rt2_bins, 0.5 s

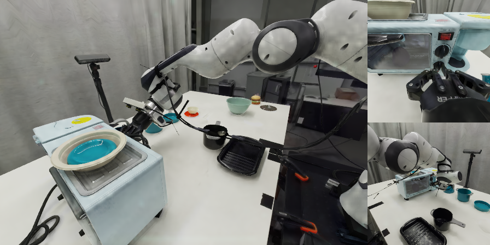R 776 224 92, 11 88 -47, 99 -12 0, 24. Camera 287 492 443, 49 -74 -45, -84 -54 -3

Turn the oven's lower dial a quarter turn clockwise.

0 128 128 128 131 143 120 255
